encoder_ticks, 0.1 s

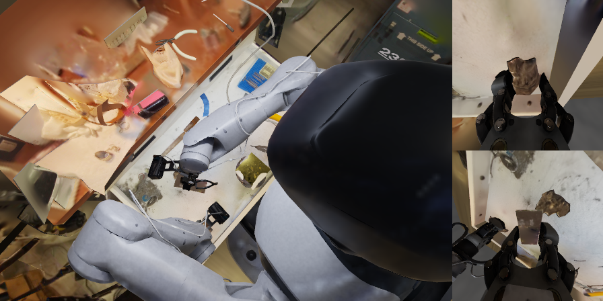R joints -23 -87 1 -79 -1 39 55, 319 154 93, -2 37 -93, 52 -79 -33, 41. L joints 162 78 -94 -124 17 23 -11, 164 257 16, -1 0 -100, -100 6 1, 48. Camera 177 117 1073, 12 -13 -98, -74 -68 0
1792,1062,2057,1148,2032,2497,2679,41,3891,2940,977,635,2237,2310,1921,48

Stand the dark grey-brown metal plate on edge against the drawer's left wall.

1722,1046,2108,1161,2053,2527,2605,30,3891,2940,977,635,2237,2310,1921,5
